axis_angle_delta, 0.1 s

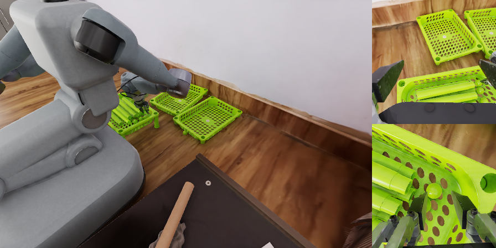R 320 118 121, 28 10 -96, 37 -93 1, 36. L 304 325 381, 79 -23 -57, -28 -96 -1, 101. Camera -249 -723 866, 58 49 -66, 64 -77 0

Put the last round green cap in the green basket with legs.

right position: 0.7 -1.4 4.3; rotation: 0.89 -0.45 -0.02 1.1; gripper: 4.6
